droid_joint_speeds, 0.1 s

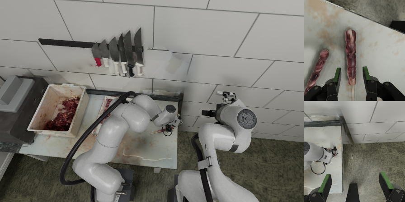R joints -3 -64 -7 -160 -3 127 -4, 353 -313 557, 51 0 -86, 0 -100 0, 91. L joints -24 46 -12 -115 25 159 14, 449 -92 55, 0 0 -100, -92 -38 -1, 47. Camera -92 -1 1356, 52 4 -85, 10 -100 2

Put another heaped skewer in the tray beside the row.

[0.00, 0.00, 0.00, 0.00, 0.00, 0.00, 0.00, 0.00, -0.03, 0.26, 0.05, 0.17, 0.05, 0.07, -0.01, 0.49]
